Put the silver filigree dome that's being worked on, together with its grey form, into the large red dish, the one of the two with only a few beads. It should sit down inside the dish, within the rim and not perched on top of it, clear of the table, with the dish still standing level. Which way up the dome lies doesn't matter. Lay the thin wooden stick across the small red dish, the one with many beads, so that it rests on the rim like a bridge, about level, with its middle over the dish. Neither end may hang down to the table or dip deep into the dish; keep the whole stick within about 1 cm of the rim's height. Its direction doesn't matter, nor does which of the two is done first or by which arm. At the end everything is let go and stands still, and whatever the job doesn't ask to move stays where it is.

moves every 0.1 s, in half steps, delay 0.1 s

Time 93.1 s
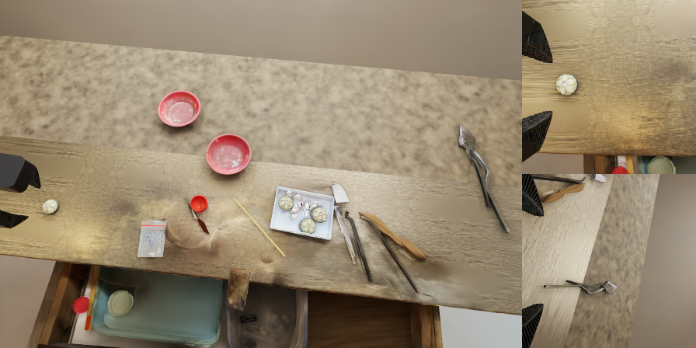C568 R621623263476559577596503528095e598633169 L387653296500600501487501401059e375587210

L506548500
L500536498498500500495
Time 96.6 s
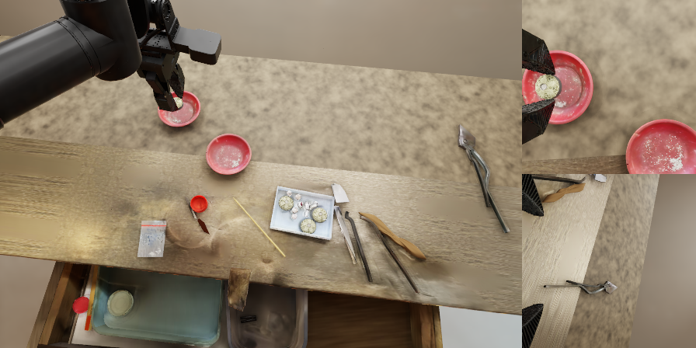C568 R621623263476559577596503528095e598633169 L453654356500600499478499402031e418569280

hold
hold
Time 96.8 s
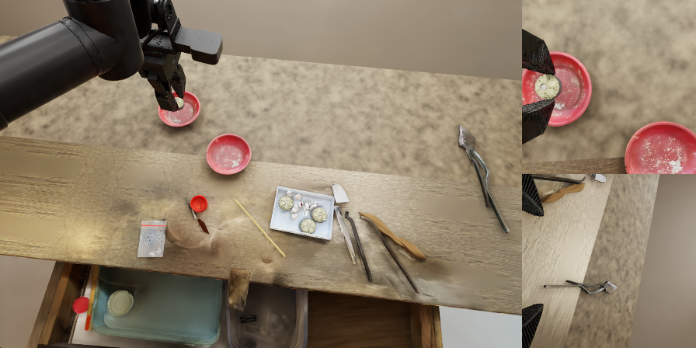C568 R621623263476559577596503528095e598633169 L453654356500600500478500402031e418569281

hold
L502514498
L500526494
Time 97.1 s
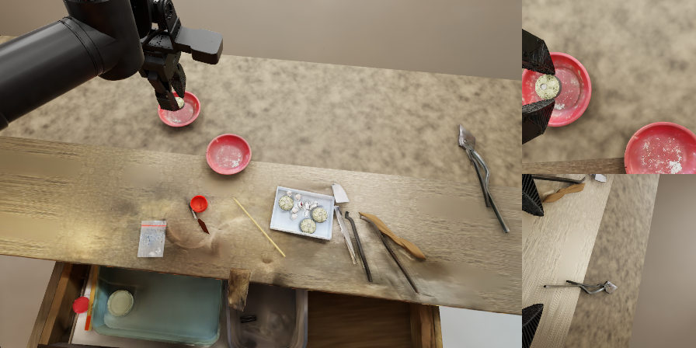C568 R621623263476559577596503528095e598633169 L453655356500600500478500402031e418570281

L497530492
L494528494
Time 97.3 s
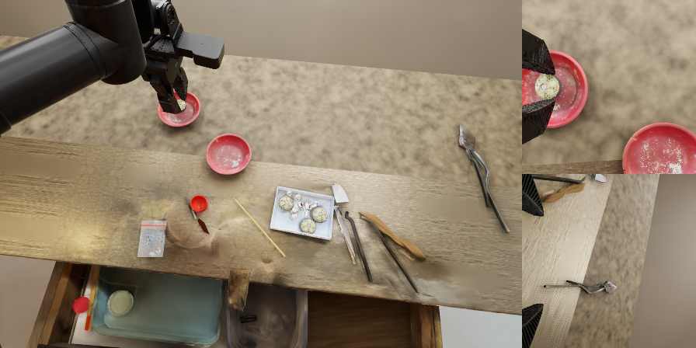C568 R621623263476559577596503528095e598633169 L453658356501600500478500402031e418571281

L496520496
L496514498
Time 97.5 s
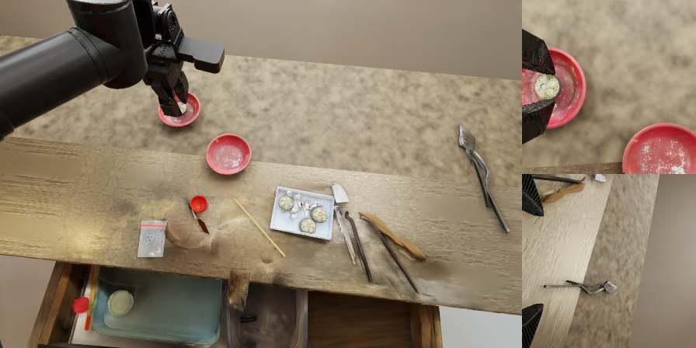C568 R621623263476559577596503528095e598633169 L453659355501600500478500402031e418572281

L496508500500500502514
L496506500500500502508
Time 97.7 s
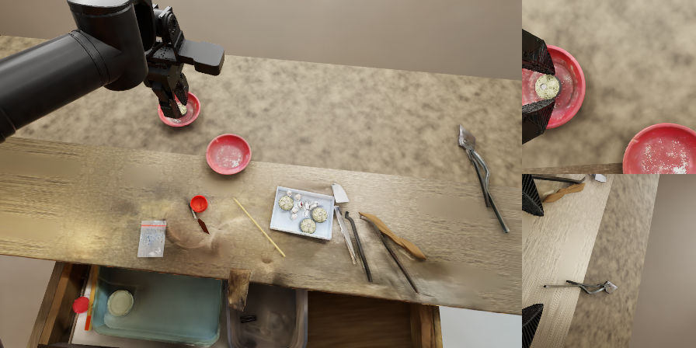C568 R621623263476559577596503528095e598633169 L453660355500600500478500402031e418572281

L498502500500500500506
hold
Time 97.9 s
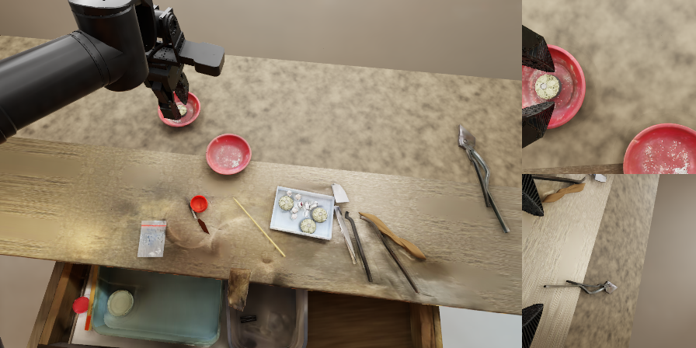C568 R621623263476559577596503528095e598633169 L453661355500600500478500402038e418572281

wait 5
L500476500
L500452500
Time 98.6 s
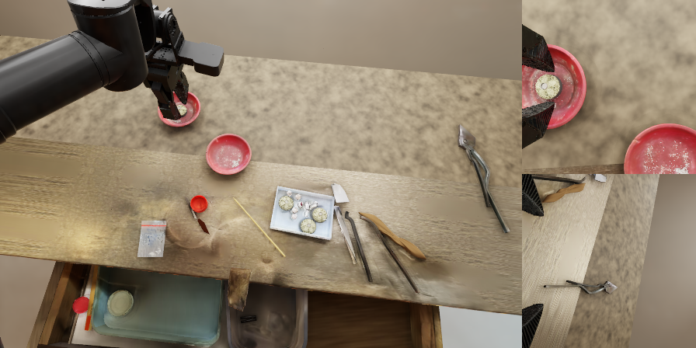C568 R621623263476559577596503528095e598633169 L453660355500600499478499402038e418572281

L518424479502510500500
L537412453502522500500
